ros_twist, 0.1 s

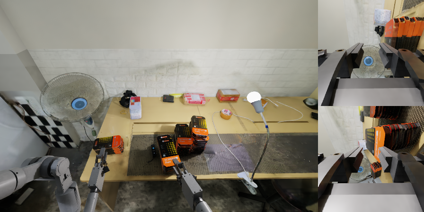R 437 -85 232, 87 30 -39, -39 -6 -92, 33. L 555 334 158, 100 7 1, 1 -3 -100, 33. Base. Camera 103 0 920, 76 0 -65, 0 -100 0

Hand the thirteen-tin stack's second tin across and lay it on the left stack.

right_twist: {linear: {x: -0.040, y: -0.003, z: -0.073}, angular: {x: 0.13, y: -0.42, z: 0.03}}
right_gripper: {position: 0.034}
left_twist: {linear: {x: -0.005, y: -0.034, z: 0.030}, angular: {x: 0.00, y: 0.00, z: -0.18}}
left_gripper: {position: 0.034}
cmd_vel: {linear: {x: 0.000, y: 0.000}, angular: {z: 0.00}}
